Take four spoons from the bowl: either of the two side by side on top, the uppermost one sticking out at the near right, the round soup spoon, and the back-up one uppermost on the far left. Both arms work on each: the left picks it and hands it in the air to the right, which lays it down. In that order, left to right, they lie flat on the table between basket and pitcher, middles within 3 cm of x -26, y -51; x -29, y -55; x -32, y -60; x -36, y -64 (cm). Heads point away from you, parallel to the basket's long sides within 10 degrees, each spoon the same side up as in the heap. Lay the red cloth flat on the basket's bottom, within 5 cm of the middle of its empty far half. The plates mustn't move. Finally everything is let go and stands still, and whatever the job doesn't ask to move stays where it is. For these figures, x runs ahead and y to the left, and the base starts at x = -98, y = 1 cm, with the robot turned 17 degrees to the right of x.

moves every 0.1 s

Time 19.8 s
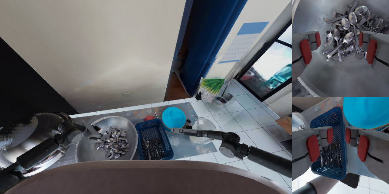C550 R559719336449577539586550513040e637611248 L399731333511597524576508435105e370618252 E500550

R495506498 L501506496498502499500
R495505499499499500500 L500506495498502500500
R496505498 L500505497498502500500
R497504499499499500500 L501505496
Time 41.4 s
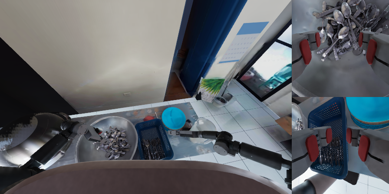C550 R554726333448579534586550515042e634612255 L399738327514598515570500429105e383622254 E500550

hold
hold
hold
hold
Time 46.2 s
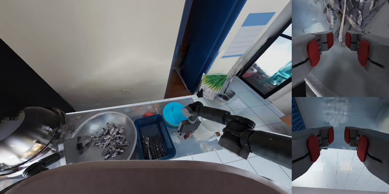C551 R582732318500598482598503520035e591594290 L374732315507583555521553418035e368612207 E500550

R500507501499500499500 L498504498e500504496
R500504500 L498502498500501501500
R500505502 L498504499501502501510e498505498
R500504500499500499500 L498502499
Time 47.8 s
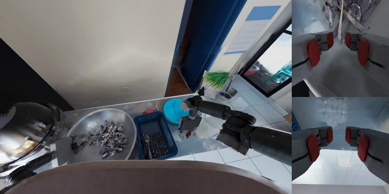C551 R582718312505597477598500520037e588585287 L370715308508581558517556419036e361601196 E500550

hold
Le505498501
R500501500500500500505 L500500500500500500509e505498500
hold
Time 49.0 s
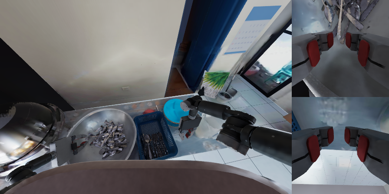C551 R581718312505597477598500520034e588585287 L370715308508581558516556419037e361601196 E500550

hold
hold
L500501500500500500506
hold
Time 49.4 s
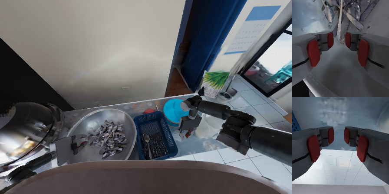C551 R581718312505597477598500520035e588585287 L370715308508581558516556419033e361601196 E500550

R500501500500500500505
L500500500500500500506
L500500500500500500506
hold
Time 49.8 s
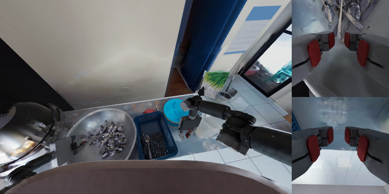C551 R581718312505597477598500520037e588585287 L370715308508581558516556419031e361601196 E500550

hold
L500501500500500500508
hold
R500501500500500500505
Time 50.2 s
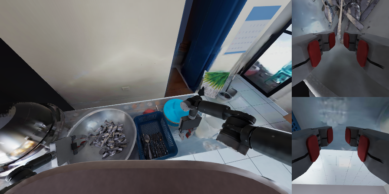C551 R581718312505597477598500520038e588585287 L370715308508581558516556419032e361601196 E500550

L500500500500500500509
hold
hold
R500500500500500500505 L500501500500500500508
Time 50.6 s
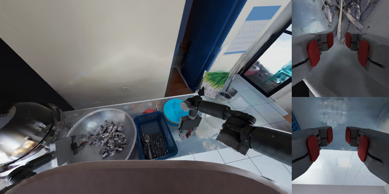C551 R581718312505597477598500520038e588585287 L370715308508581558516556419037e361601196 E500550

hold
hold
L500500500500500500505
R500501500500500500505 L500501500500500500506
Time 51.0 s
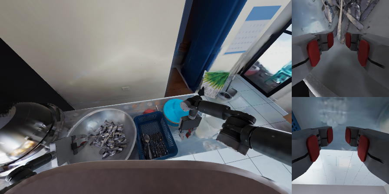C551 R581718312505597477598500520038e588585287 L370715308508581558516556419037e361601196 E500550

hold
hold
R500501500500499500505 L500500500500500500509
hold
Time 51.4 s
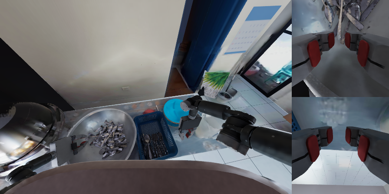C551 R581718313505597477598500520039e588585287 L370715308508581558516556419033e361601196 E500550

hold
L500501500500500500509
hold
hold
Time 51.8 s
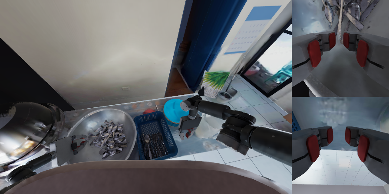C551 R581718313505597477598500520035e588585287 L370715308508581558516556419032e361601196 E500550

L500500500500500500507
R500500500500500500505 L500501500
hold
L500501500500500500506
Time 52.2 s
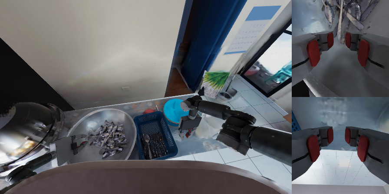C551 R581718313505597477598500520035e588585287 L370715308508581558516556419037e361601196 E500550

L500500500
hold
L500501500500500500505
L500501500500500500506
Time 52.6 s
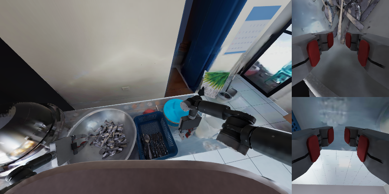C551 R581718313505597477598500520033e588585287 L370715308508581558516556419038e361601196 E500550

hold
L499500500500500500507
L499501499500500500506
hold
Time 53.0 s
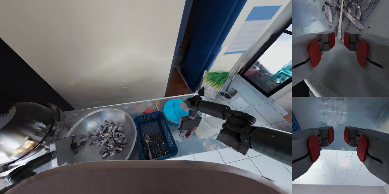C551 R581718313505597477598500520032e588585287 L370715308508581558517556419029e361601196 E500550

R500501500500500500505 L500500500500500500506
L500500500500500500505
hold
hold
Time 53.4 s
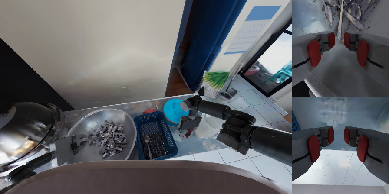C551 R581718313505597477598500520035e588585287 L370715308508581558517556419033e361601196 E500550

R500501500500500500506 L500501500500500500509
hold
hold
L500501500500500500509
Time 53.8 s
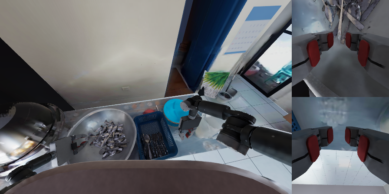C551 R581718313505597477598500520037e588585287 L370715308508581558517556419036e361601196 E500550

hold
hold
L500501500500500500510
R500500500500500500507
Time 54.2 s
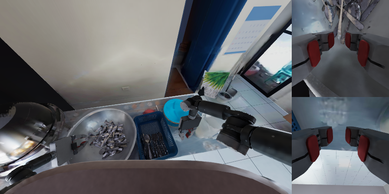C551 R581718313505597477598500520038e588585287 L370715308508581558516556419031e361601196 E500550

hold
L500500500500500500510
hold
hold
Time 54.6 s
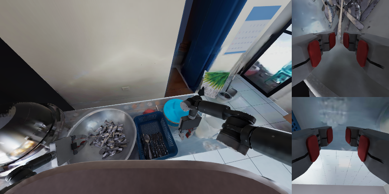C551 R581718313505597477598500520037e588585287 L370715308508581558516556419032e361601196 E500550

L500501500500500500509
hold
R500501500500500500505
L500501500500500500507
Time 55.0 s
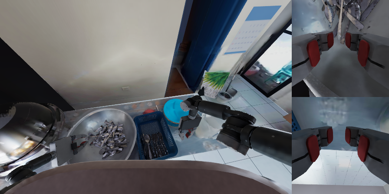C551 R581718313505597477598500520037e588585287 L370715308508581558516556419037e361601196 E500550

hold
R500501500500500500505
L500500500500500500505
L500500500500500500505
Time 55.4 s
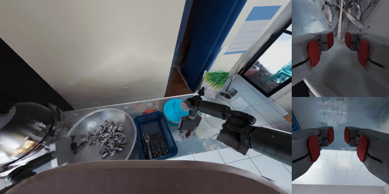C551 R581718313505597477598500520033e588585287 L370715308508581558516556419037e361601196 E500550

hold
L500501500500500500505
L500501500500500500507
hold
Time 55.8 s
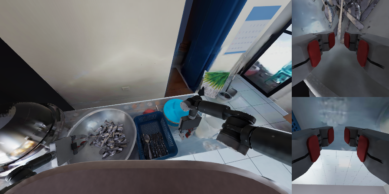C551 R581718313505597477598500520035e588585287 L370715308508581558516556419032e361601196 E500550

R500500500500500500506 L500500499
L500500500500500500505
L499501500
hold
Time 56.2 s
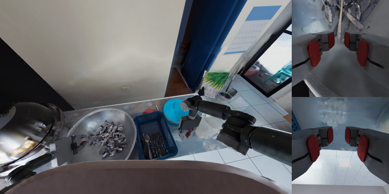C551 R581718313505597477598500520037e588585287 L370715308508581558516556419034e361601196 E500550

L500501500500500500507
hold
hold
L500500500500500500509
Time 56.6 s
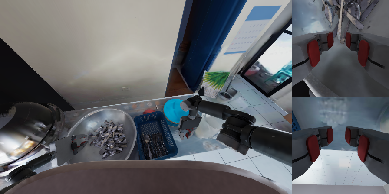C551 R581718313505597477598500520038e588585287 L370715308508581558516556419037e361601196 E500550

hold
hold
L500501499500500500507
hold
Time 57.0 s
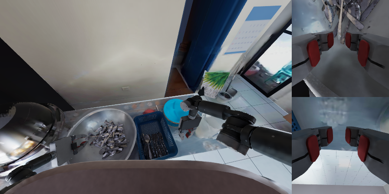C551 R581718313505597477598500520038e588585287 L370715308508581558516556419033e361601196 E500550

hold
L500503502
L501505504499500500500
L502505505498501500495
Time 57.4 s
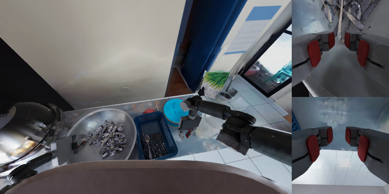C551 R581718313505597477598500520038e588585287 L370716309508582557516556418031e361602197 E500550

L502504505
L501504504498500500512
R500501500500500500505 L501504503
L502502504
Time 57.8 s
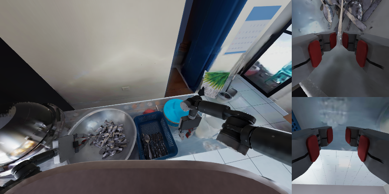C551 R581718313505597477598500520038e588585287 L371717311508583555516553417022e359602201 E500550

L502503503499500500508
L501503502
R500501500500500500505 L501503502
L501503502499501500506
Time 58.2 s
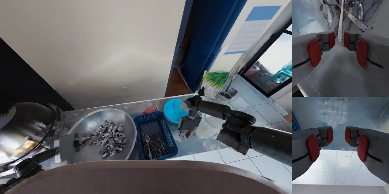C551 R581718313505597477598500520035e588585287 L371718312508584554515552416030e359603203 E500550

L501502502499501500505
R500500500500500500505 L501502502
L501502501
L501502501499500500507
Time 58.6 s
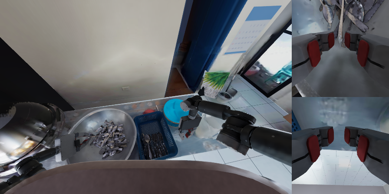C551 R581718313505597477598500520034e588585287 L371719312509584553515552416032e358603204 E500550

L501503502
L501502502
L501502502499500500507
L501503501
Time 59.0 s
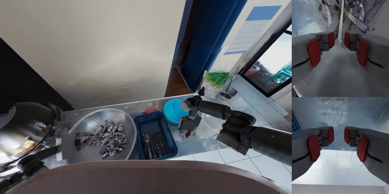C551 R581718313505597477598500520035e588585287 L372720313508585552515551415028e358604206 E500550

R500501500500500500505 L501502502
L501502502499500500505
L501502501499500500506
hold
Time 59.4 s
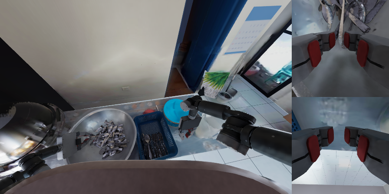C551 R581718313505597477598500520033e588585287 L372720314508585551515550415029e357604207 E500550

R500500501500500500505
R500500501 L500501500500500500509
hold
R500501500500500500505
